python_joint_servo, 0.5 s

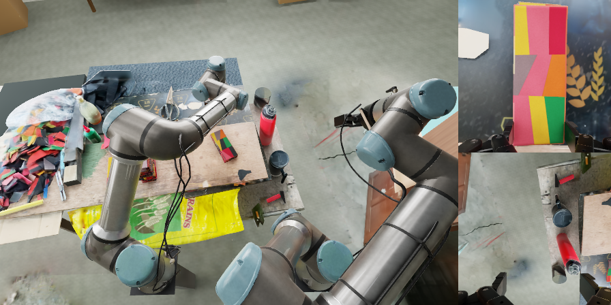R joints 44 -127 111 -94 -71 -41, 371 -366 424, 46 0 -89, 1 100 1, 87. L joints 62 -45 68 -113 -90 141, 735 63 55, 0 0 -100, 18 -98 0, 63. Camera -83 24 1046, 50 -1 -86, -2 -100 0
right.servo_j([0.775, -2.208, 1.932, -1.643, -1.233, -0.714])
right.gripper.move(0.087)
left.servo_j([1.078, -0.784, 1.191, -1.978, -1.571, 2.468])
left.gripper.move(0.063)

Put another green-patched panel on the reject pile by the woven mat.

right.gripper.move(0.088)
left.servo_j([1.100, -0.692, 1.123, -1.996, -1.565, 2.516])
left.gripper.move(0.030)
